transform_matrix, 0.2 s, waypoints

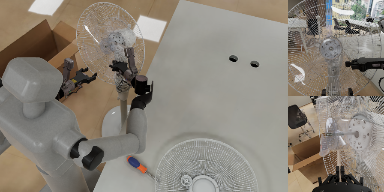R 561 134 138, 31 91 -26, 88 -38 -27, 2. L 428 185 149, 96 -1 -27, 0 -100 4, 55. Camera -286 -682 1505, 46 34 -82, 59 -80 0
right matrix: 0.345 0.885 0.314 0.561 0.148 -0.382 0.912 0.134 0.927 -0.268 -0.263 0.138; gripper: 0.002
left matrix: 0.274 0.004 0.962 0.428 0.039 -0.999 -0.007 0.185 0.961 0.039 -0.274 0.149; gripper: 0.055

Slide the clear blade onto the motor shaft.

right matrix: 0.344 0.885 0.314 0.561 0.149 -0.382 0.912 0.134 0.927 -0.267 -0.263 0.138; gripper: 0.022
left matrix: 0.272 0.002 0.962 0.428 0.036 -0.999 -0.008 0.185 0.962 0.037 -0.272 0.148; gripper: 0.054
